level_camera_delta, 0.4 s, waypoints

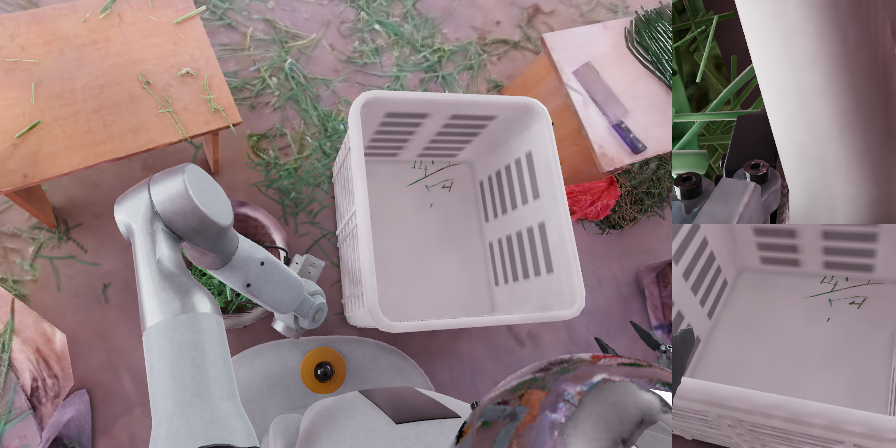R 689 784 45, -34 50 79, 94 13 32, 92. L 118 1195 170, -6 96 26, 89 17 -42, 23. Camera 1307, 21 94 26, 98 -22 0

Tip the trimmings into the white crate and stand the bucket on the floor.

R500500500 L512396496494512497477
